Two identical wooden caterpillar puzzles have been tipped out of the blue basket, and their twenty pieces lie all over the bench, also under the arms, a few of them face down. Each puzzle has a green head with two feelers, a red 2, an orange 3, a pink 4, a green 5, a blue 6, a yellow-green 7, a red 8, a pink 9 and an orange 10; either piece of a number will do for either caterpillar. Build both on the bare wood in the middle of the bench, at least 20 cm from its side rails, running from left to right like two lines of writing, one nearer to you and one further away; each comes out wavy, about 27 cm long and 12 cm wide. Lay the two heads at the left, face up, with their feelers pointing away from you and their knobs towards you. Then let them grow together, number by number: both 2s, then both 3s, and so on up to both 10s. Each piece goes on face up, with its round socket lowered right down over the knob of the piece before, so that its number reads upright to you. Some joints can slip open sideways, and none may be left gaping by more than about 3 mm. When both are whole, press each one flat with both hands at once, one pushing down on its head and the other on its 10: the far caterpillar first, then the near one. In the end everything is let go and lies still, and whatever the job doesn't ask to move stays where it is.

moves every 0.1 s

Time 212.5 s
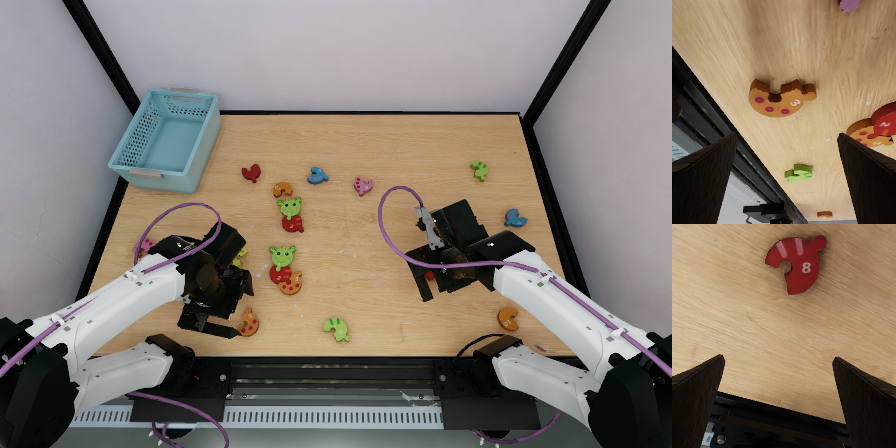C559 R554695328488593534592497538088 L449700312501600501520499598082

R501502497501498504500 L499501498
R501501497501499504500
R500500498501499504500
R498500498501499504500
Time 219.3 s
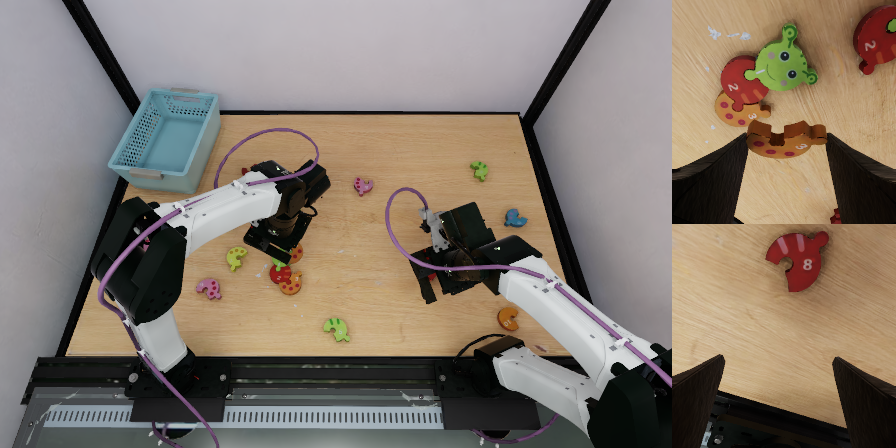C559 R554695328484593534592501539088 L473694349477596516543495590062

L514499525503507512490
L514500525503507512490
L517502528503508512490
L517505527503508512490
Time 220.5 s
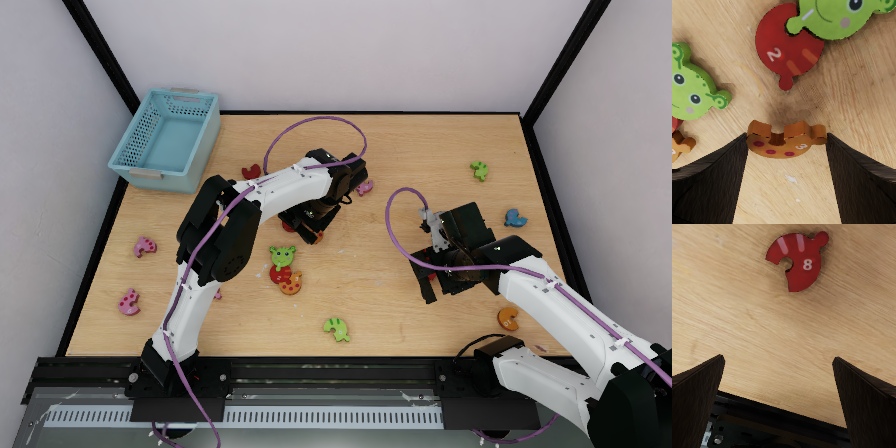C559 R554695328484593534592501539088 L484704366464591522554501584062

L497499512504501502490
L494500511504500502490
L493501510504500503490
L492501510504500503490
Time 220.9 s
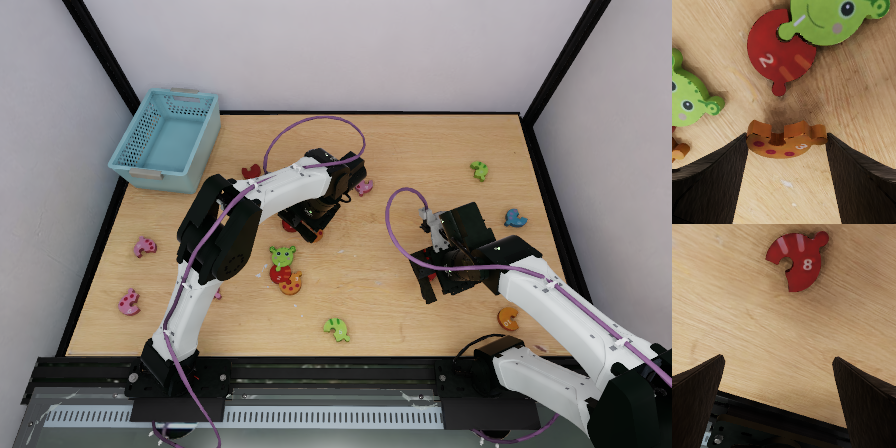C559 R554695328484593534592501539088 L483705367465591523555500584062

L491502508503500503490
L491502507502500503490
L491501506502500503490
L493500505502500503490
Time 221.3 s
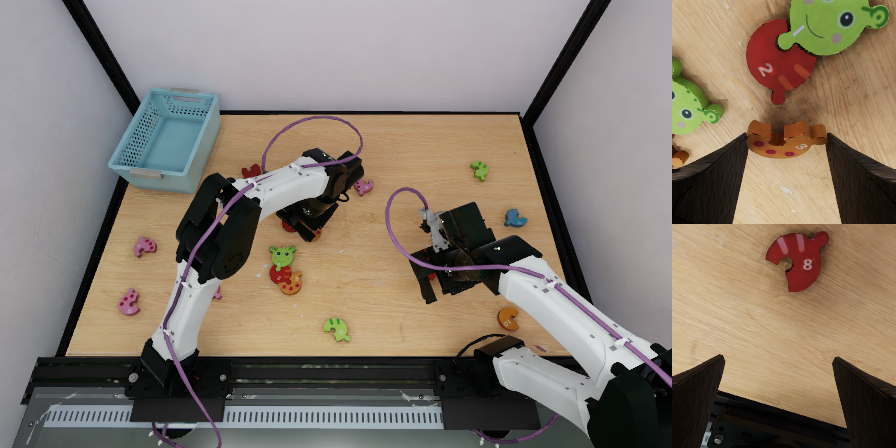C559 R554695328484593534592501539088 L482706368465591523555500584062

L494499504502500503490
L495499504502500503490
L495499504502500503490
L495499504502500503490
L496498504502500503490
L497498503
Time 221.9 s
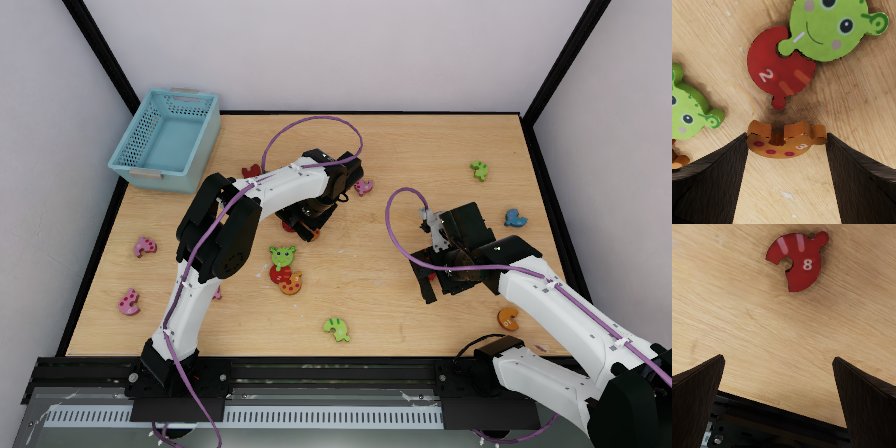C559 R554695328484593534592501539088 L481706369463590524555501584062

L498498502
L499498501
L500498501
L500498500
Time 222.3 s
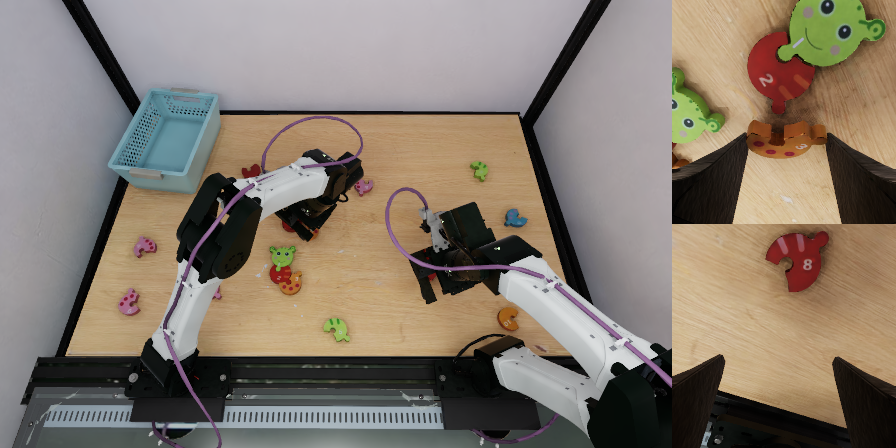C559 R554695328484593534592501539088 L481706369462589524555501584062

hold
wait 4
L501498500
L501498501
L502499501
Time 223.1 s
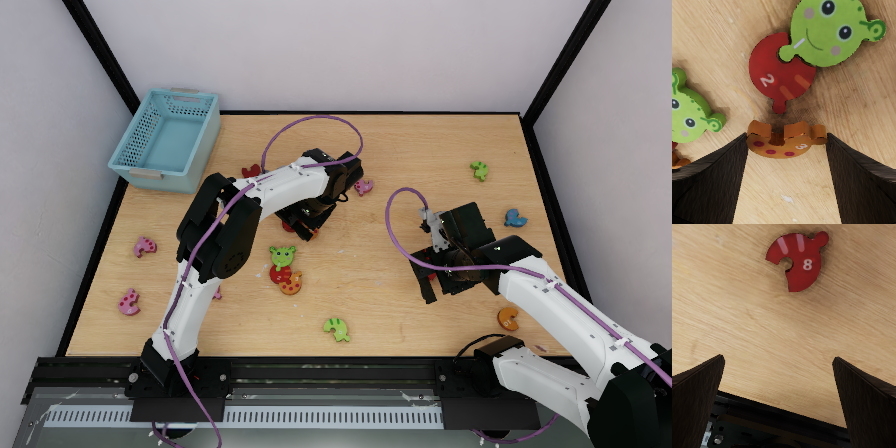C559 R554695328484593534592501539088 L480706369462589524555501584062

hold
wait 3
L500501501500503499490
L499502502500506499490
L497503503500505499490
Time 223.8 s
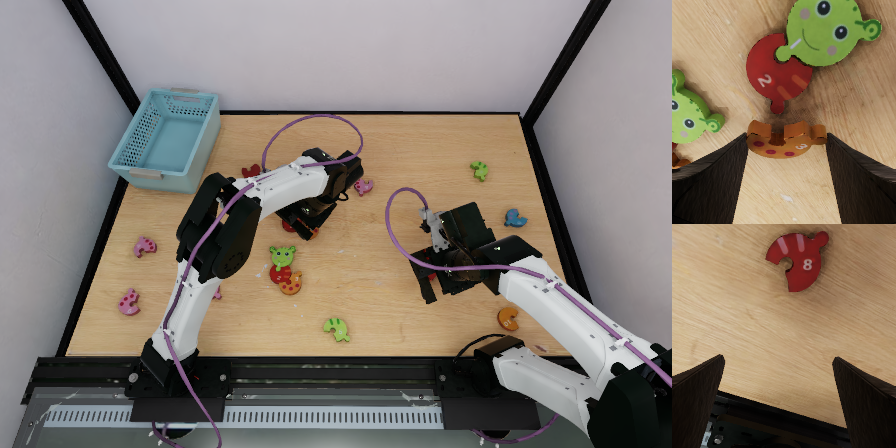C559 R554695328484593534592501539088 L481706369462589525556501583062

L496504503501504499490
L496504503
L496504503
L497502503
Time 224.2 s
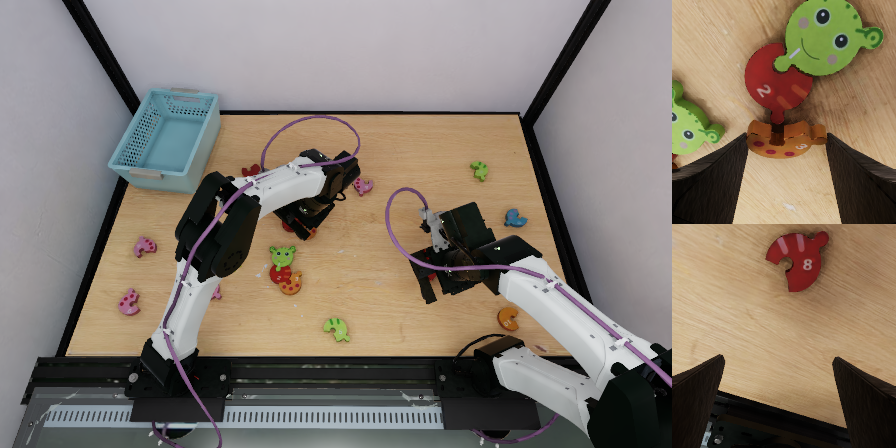C559 R554695328484593534592501539088 L479708370462589525558502582062

L496502502
L496501502
L495501502
L493501502
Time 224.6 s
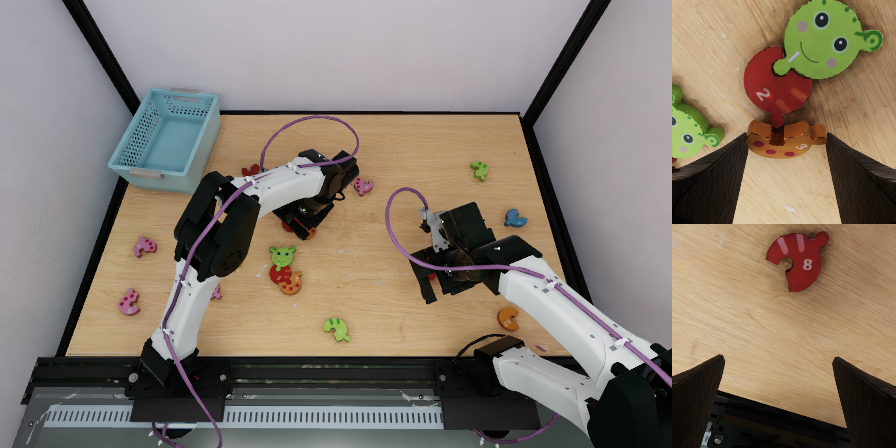C559 R554695328484593534592501539088 L479708370463589525558501581062

L493501502
L493500501
L493500501
L494500500
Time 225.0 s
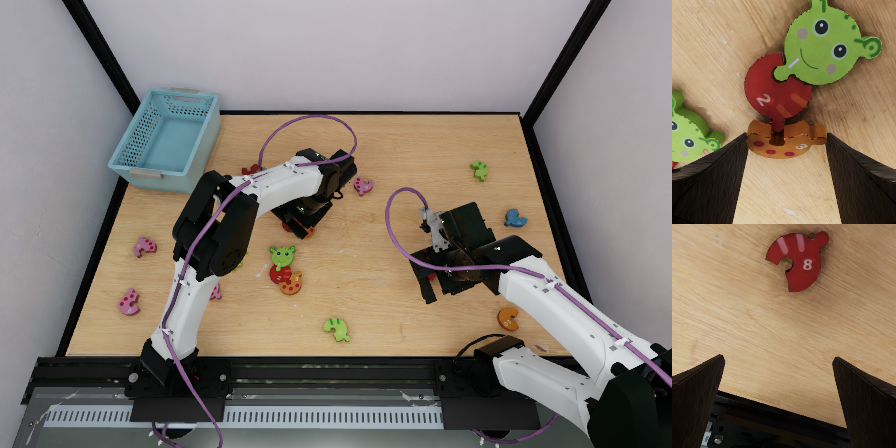C559 R554695328484593534592501539088 L478708371463589525558501581062

L495500500
L495500500
L496500499
L496500500
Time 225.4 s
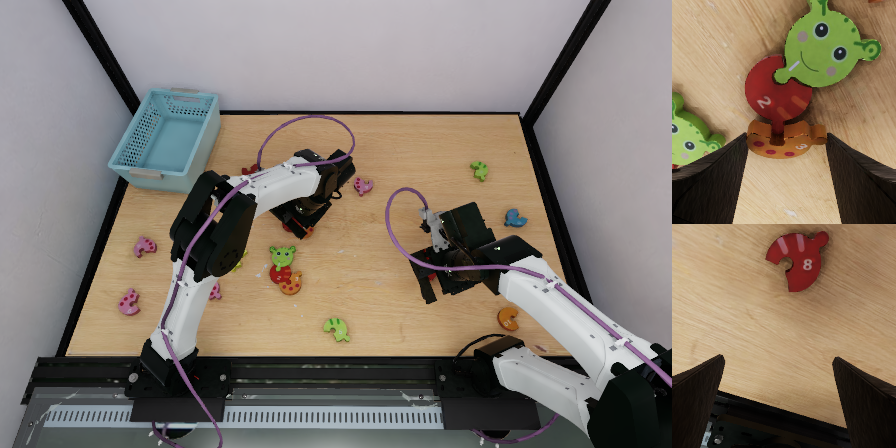C559 R554695328484593534592501539088 L477708371464589526558500581062

L498500501
hold
hold
hold
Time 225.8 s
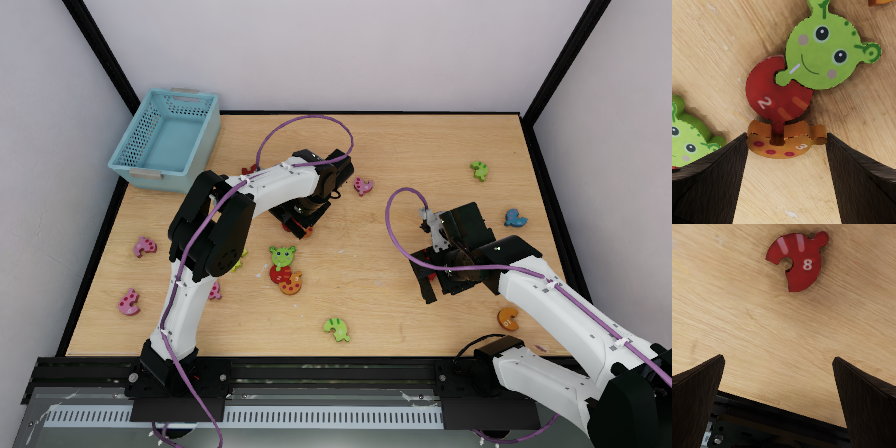C559 R554695328484593534592501539088 L477708371464589526559500581062

L499501500500500501509
L498502501
L498503501
L498504502
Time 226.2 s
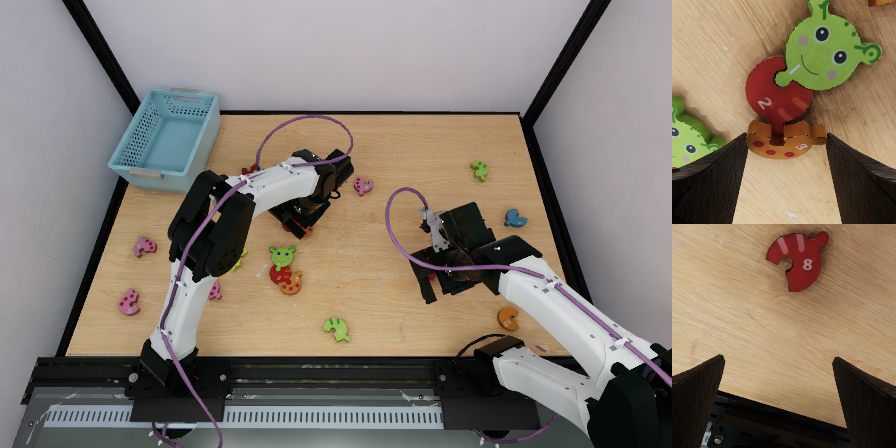C559 R554695328484593534592501539088 L477708371464589526559500581063

L498505501500501500500
L499505501
L500506501
L502504501
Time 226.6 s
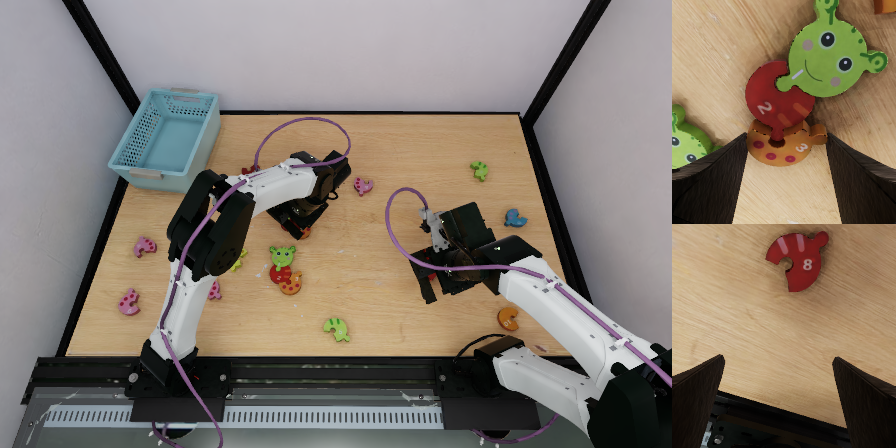C559 R554695328484593534592501539088 L475710372463589526559500581062

L503502502
L503502501
L503501501
L504501501
L503501500
L503501500
L503501501
L503501500
L503501501
L503501501
L503501501
L503501501
L503501501
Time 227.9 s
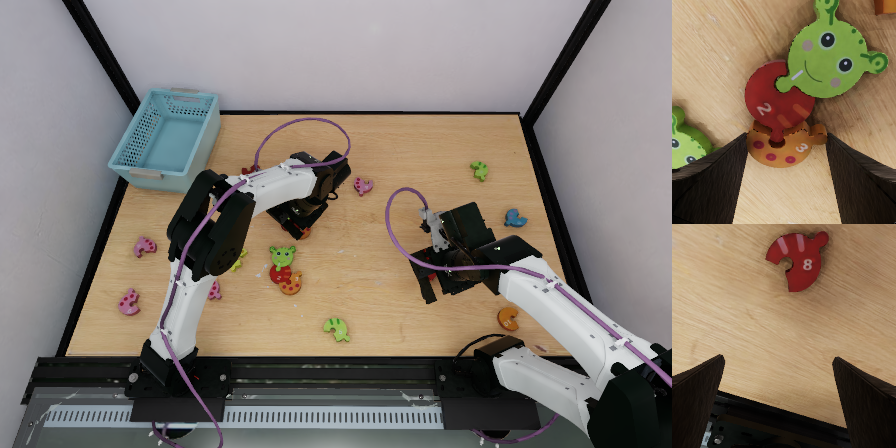C559 R554695328484593534592501539088 L475710372463589527559500581062

L503501501
L502500500
hold
hold
hold
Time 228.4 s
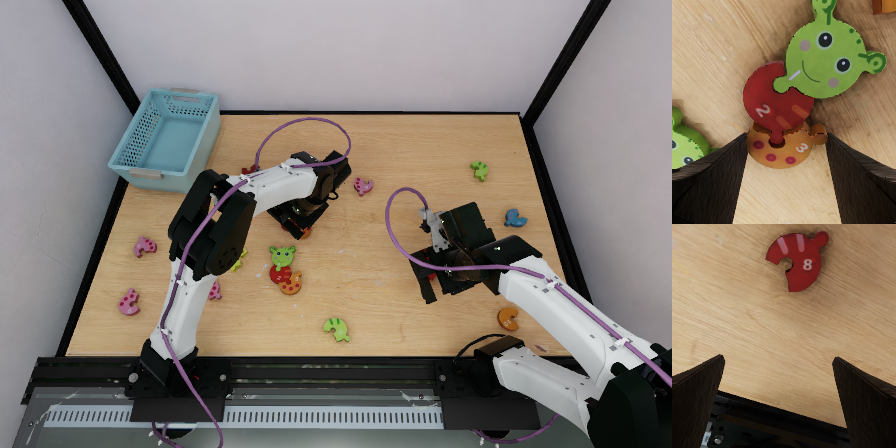C559 R554695328484593534592501539088 L476710372463589527559500581062

R496493511504503501500 L501498500501500500527
R492486522507505502500 L501496501501500499527
R486481534508509502493 L501495501501500499520
R482480543508511502493 L501494500
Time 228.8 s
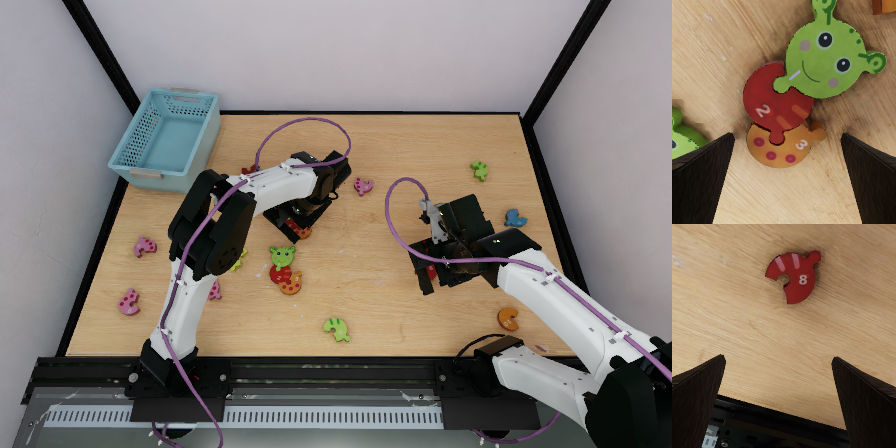C559 R553692331485592537593501537087 L476710372463589527559500581088

R483484538507510501494 L501494499
R483488539506511501495 L504484500503500498500
R483489540505511501500 L507473500504500496500
R481489544504512501500 L510464500506500495500
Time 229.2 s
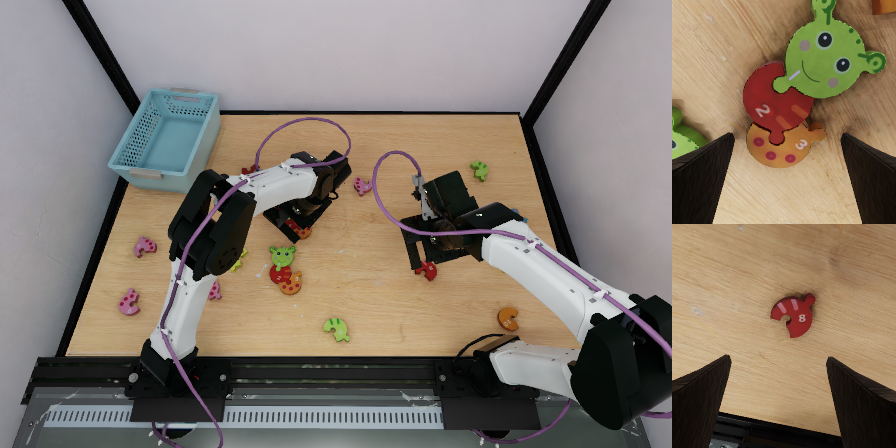C559 R547688344488591541596501527078 L476710372464589527559500581088

R479491547504513501500 L512454501508500494500
R479492547504513500500 L514446500509501493500
R481494542503513500500 L513447499509500493500
R482497543503513499500 L504458500508501495500
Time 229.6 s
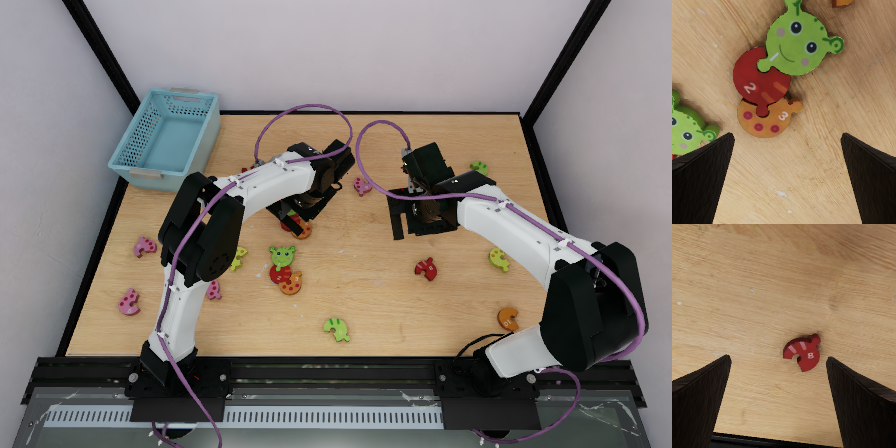C559 R541686357492590542599501517078 L479700374469589533560491579088

R482500542502513499500 L496471500507501497500
R484501539502513498500 L490480500505501498500
R484504538501512498500 L478484498505502501495
R484506536501512498500 L470483498505504502495
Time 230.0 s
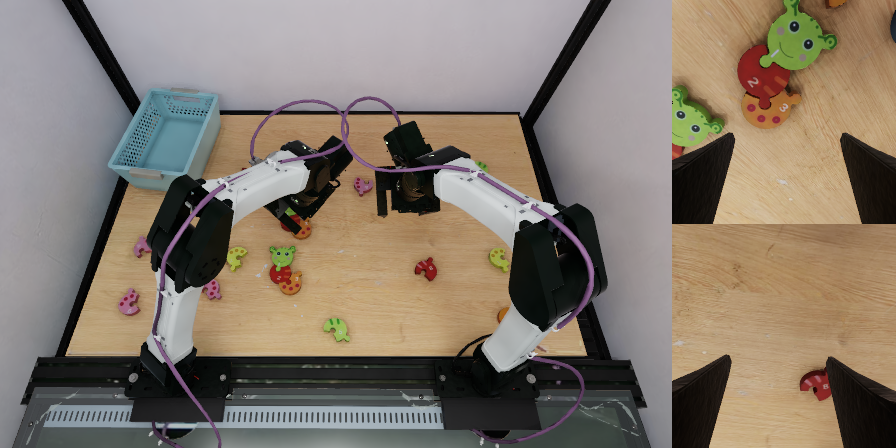C559 R535687371497590544600501506078 L478696372471589536562489578086

R484507537501512498500 L463480499506504503500
R485509534502511498500 L456477501507505504500
R487509531502511498500 L453477501508506505500
R488509529502510498500 L451480499508506506500
